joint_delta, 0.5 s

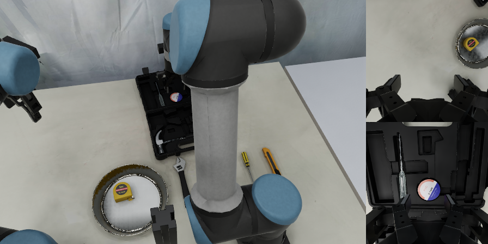R joints -182 -67 110 -134 -90 -4, 559 -161 87, 0 1 -100, 4 -100 -1, 55. L joints -205 -116 116 -88 -90 18, 328 272 336, -3 1 -100, -68 -73 1, 85. Camera -200 -3 883, 59 -15 -80, -23 -97 1

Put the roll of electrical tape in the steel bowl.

R497507497500500497500
